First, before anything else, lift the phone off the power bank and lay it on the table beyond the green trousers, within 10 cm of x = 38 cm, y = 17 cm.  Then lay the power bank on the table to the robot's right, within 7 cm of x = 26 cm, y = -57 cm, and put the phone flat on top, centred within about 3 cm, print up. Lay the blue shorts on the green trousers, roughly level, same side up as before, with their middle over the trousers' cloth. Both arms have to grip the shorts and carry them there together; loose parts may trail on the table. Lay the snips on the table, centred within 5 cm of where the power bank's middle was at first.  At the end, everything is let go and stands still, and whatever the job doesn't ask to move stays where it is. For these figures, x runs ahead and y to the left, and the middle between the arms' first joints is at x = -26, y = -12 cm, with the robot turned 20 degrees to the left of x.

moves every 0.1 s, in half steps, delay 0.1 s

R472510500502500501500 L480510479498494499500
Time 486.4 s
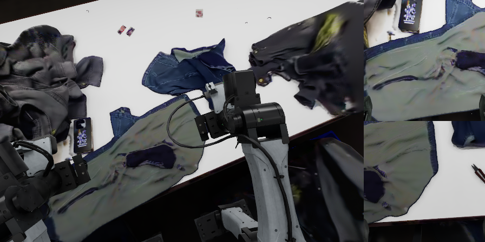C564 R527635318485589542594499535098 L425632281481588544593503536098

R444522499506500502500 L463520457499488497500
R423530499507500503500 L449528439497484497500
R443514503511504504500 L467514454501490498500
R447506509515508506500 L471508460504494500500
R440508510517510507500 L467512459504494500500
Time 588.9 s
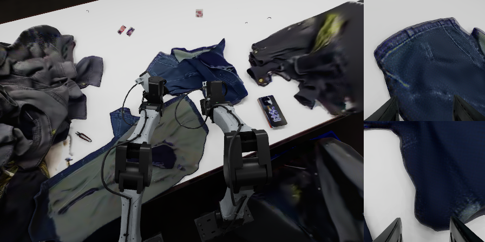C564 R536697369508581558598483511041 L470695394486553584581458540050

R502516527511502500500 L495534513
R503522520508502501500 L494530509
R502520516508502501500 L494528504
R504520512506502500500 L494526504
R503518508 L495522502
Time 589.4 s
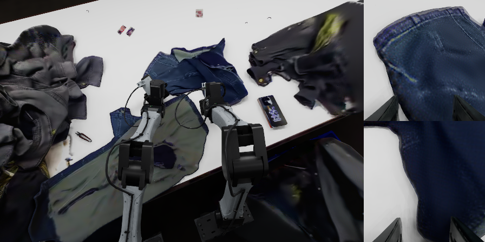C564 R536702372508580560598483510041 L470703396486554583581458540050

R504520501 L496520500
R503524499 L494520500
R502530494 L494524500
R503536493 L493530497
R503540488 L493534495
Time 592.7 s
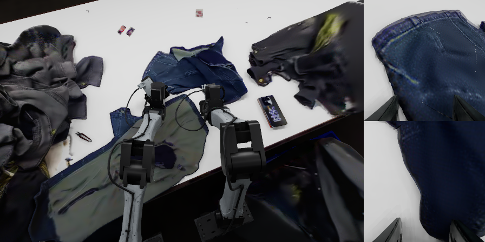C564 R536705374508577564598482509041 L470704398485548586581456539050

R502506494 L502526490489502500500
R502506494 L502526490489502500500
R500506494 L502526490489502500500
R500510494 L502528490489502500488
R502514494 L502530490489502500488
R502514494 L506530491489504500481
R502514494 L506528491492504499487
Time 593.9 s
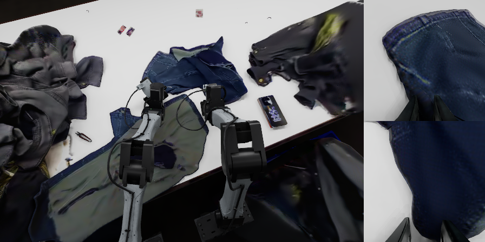C564 R538705374510576564598481507027 L468706397482550585580457542016

R488524493497498503485 L511522494494506500486
R488526493496496500477 L511522494494506500486
R487528490494492498481 L513522494494506500490
R486530488493490497490 L513522494494508500490
R484530487493488495490 L513520494494508500490
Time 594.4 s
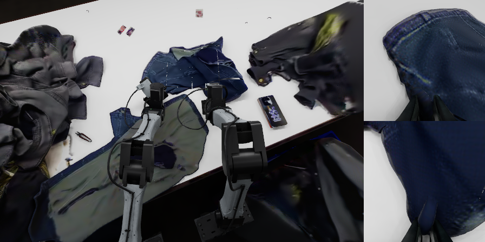C564 R539704375510575565599485503010 L467706397482549585579456542015

R486530488493490495490 L513522494494508500490
R486530488493490495490 L513522494494508500490
R486530488493490495490 L513520494494508500490
R486530488493490495490 L513520494494508500490
R486530488493490495490 L513522494494508500490
R486530488493490495490 L513520494494508500490
R486530488493490495490 L513520494494508500490
R486530488493490495490 L513520494494508500490
R486530488493490495490 L513522494491508501490
R486530488493490495490 L513522494493508501490
R486528488493490495490 L513520494493508501490
R486530488493490495490 L513522494493508501490
R486530488493490495490 L513520494493508501490
R486530488493490495490 L513520494493508501490
R498504488493490495490 L511496494493508501490
R511480489493490495490 L507470492491508501490
R504462489493488495490 L505446493493508501490
R498446488493488495490 L503422493491508501490
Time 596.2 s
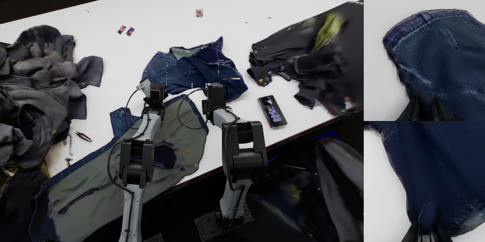C564 R539704375508576564599486503010 L467706397482550585579457543015

R493428491497490492490 L502396490494508500490
R489408496504490491490 L499368491500508500490
R486390488511488489490 L496342479506508500490
R487392501518488488490 L496346490514506501490
R491400518522488487490 L494346504523506501490
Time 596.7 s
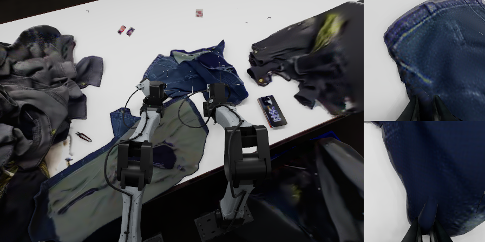C564 R539702366507585553599490504010 L468706390483563576580463548015

R490414535529488488490 L496348526530504501490
R493418545531488487490 L497346533534504501490
R493416549533488487490 L497346535534504501490
R493416549533488487490 L497344535534506501490
R495420550532490489490 L497348535534506501490
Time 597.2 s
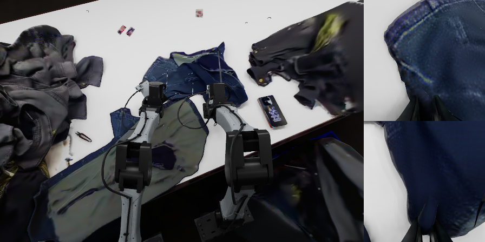C564 R538700364507586550599489506010 L468706388483565574580465549015

R497430546529492492490 L497352535534504501490
R494424526527496496490 L492342514532502500490
R491426496524500499490 L486360481528500500490
R487432467520504499490 L479384451522500500490
R486452460514504501490 L477426445513498499490
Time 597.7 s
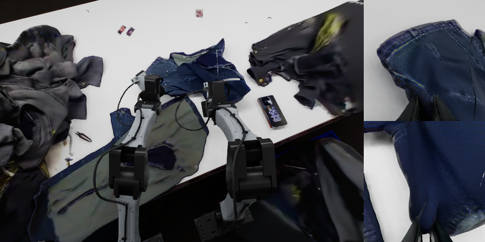C564 R536690362508582557598483512010 L467687387486558580582461543015

R482472454513506505490 L476464441510498497490
R482486448512508507490 L478486437510496497490
R484492448510510506490 L478492435508496497490
R481486449514512508490 L476478436512496496490
R481482449514512508490 L476464436517496496490
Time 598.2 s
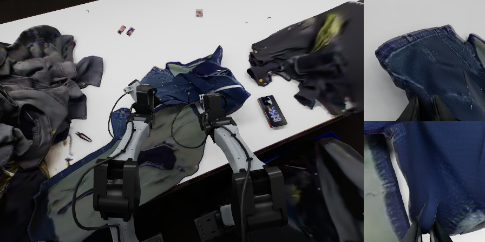C564 R532687347508582557597480515010 L463684372485559580582462543015

R483484452513512510490 L477466439516496498490
R481484449513512510490 L475470438514496497490
R481488445512514509490 L476474436514498497490
R483492446510514508490 L478482437512498496490
R484500444509514510490 L478492435512498498490
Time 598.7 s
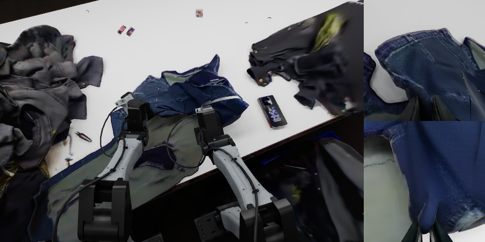C564 R528686332507580559597480516010 L458682356485557581582461543015

R484508444509516510490 L482500437512498498490
R487512456509516510490 L486506449510498497490
R489516463507516509490 L487522456510498497490
R491516468509516510490 L489534463512498496490
R493514480507514509490 L491530473510498497490
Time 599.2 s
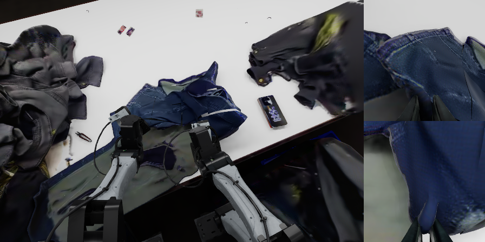C564 R525688320507580560597479516010 L454684343485556581582461542014

R493520484507514509490 L492534477510498497490
R495522491507514509490 L497526486512498498490
R494528489507514509490 L497536481510498497490
R495518496507512509490 L496530488505498498490
R496516499505512509490 L497530492
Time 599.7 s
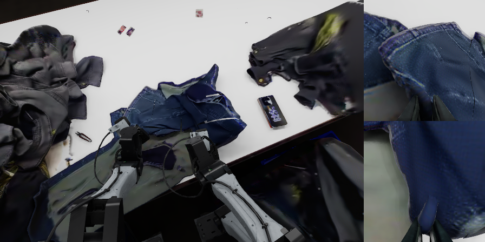C564 R524693314508579561597480514010 L453691338485555582581460542014

R496518500505510509490 L497534492
R495522496503510508490 L496542488
R495522496503510508490 L497546486
R495520496503508508490 L497544486
R495520496501508507490 L497542486
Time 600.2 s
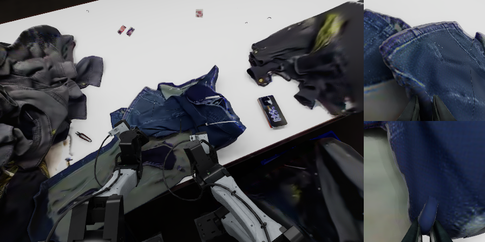C564 R523695313508578562597480512010 L452693336485553584581458541014

R494522493501508507490 L497544486
R494520493501508507490 L497544486
R495518496500508506490 L499540487
R496514499500506506490 L500536489
R498512499500506506490 L500532489
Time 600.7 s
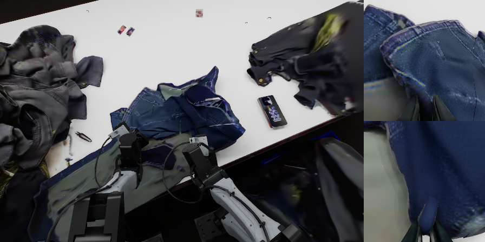C564 R523697312508578562597480511010 L452695336485552584581458541014

R498512499500506504490 L502532490
R498512499500506506490 L502532490
R498510499500506504490 L502532490
R497508501 L502528490
R497504501 L501520492
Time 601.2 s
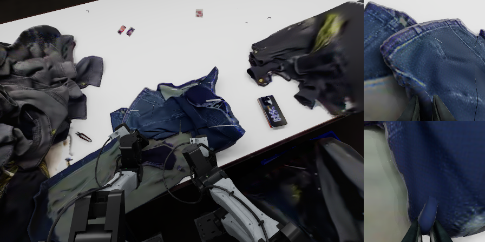C564 R523698312509578562598482509010 L451697335485552584581458541014

R499498504 L500512494
R499496504 L500510496
R499496504 L501510496
R499496504 L501508496
R499496504 L500508496
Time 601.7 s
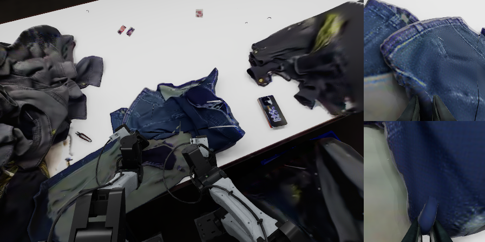C564 R523699311509578562598482508010 L452698335485552584581457541014

R499496504 L501506496
R499496504 L501506496
R499496504 L501506496
R499496504 L501506496
R499496504 L501506496
R499496504 L500506496
R499496504 L499504497
R499496504 L499504497
R499496504
R499496504
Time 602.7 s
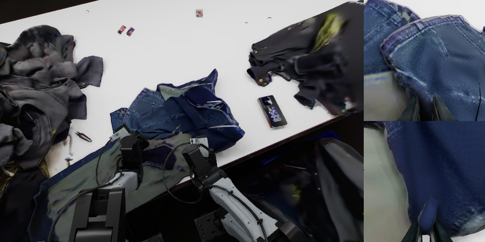C564 R523699311509578562598482509010 L451699334485553583580458542014

R499496504
R499496504
R499498504
hold
hold
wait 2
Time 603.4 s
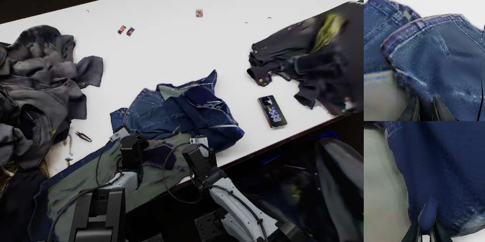C564 R523699312509578562598482509010 L451699334485553583580458542014

hold
hold
L501496503
hold
hold
R500498500500500500530 L499496502502502501527
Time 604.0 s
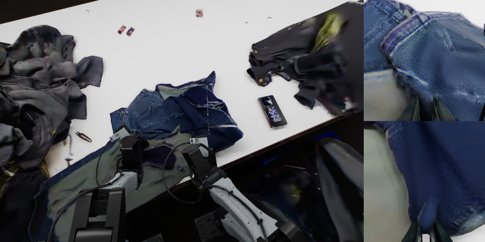C564 R523698312509578562598482509010 L451699334485554583580458542014

R500498500500500500530 L499496502502502501527
R498500499499500502523 L501496503503500499521
R498502495 L498492506505496498500
R499504493 L498492506506496496500
R499504493 L496492505506496496500
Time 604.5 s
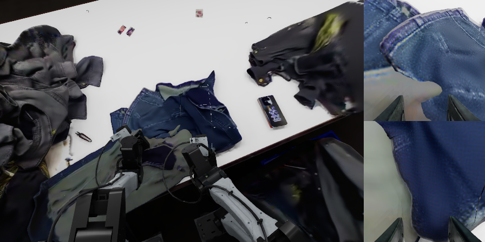C564 R523698313509577564598481509039 L452700334486555583582460540040

R499504493 L498492506504496495500
R498504495 L498492506503496497500
R498504495 L499494504
R497502497 L499494504
L499494504
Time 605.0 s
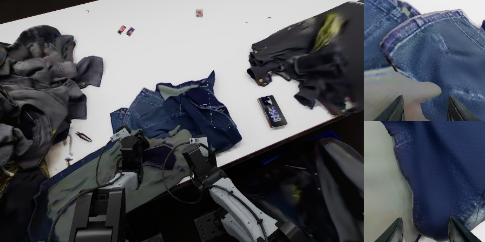C564 R522698312508577563598482510039 L452700334486554583581459541040

L499494504
L499494504
L499496504
L499496504
L497496503
L497496503
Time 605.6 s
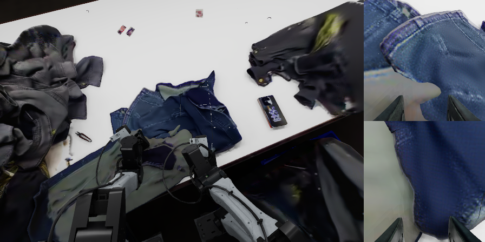C564 R522699312508578562598482510039 L452700334486554583581458541040

L499496504
L499496502
hold
hold
hold
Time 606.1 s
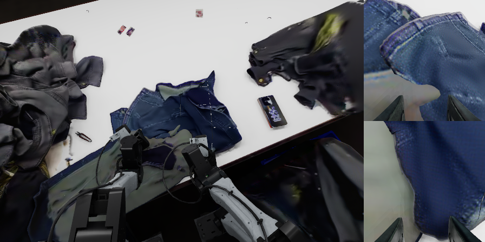C564 R522698312508578562598482510039 L452699334485553583581458541040

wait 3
R499476502506500502500 L501474503506500500500
R498454506510500506500 L500450504513500499500
R498434506514500508500 L500424504520500499500
R499430504514500508500 L501404503523500501500
R509434495509500506500 L507400483522500500500
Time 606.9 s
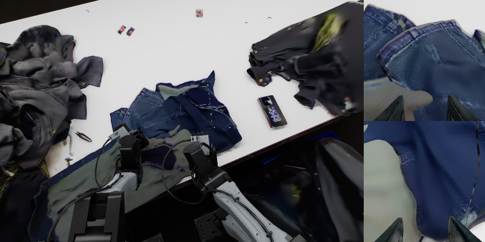C564 R521690314504573568599487508039 L452693335485549586581456539040

R519436486504500501500 L509408462515500500500
R534434475 L513426436
R541436467 L519440419
R532466470491496494500 L517476436492502499500
R515498474490494494500 L510508459489502500500
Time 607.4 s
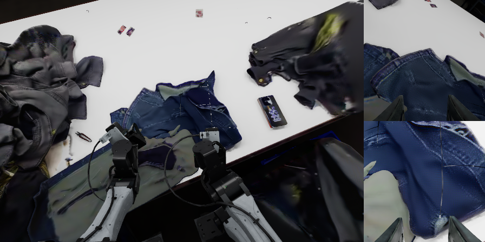C564 R526672313503567575600492504039 L453671329484536592581451533040

R503522482486492492500 L504536478485500500500
R498522488490494494500 L503544482485500500500
R497518492491494494500 L504536484487500499500
R495514496495494496500 L505530487489502500500
R497512497495496496500 L506526490492502499500
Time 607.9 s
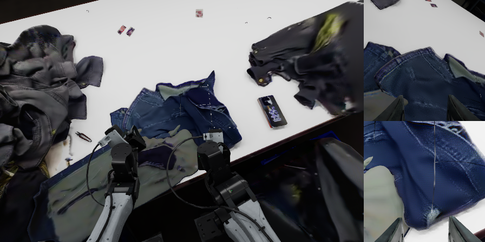C564 R528671310503569572599490505039 L453671326484538591581452534040

R497508497 L504514495
R499508497 L503506497
R499504497
hold
hold
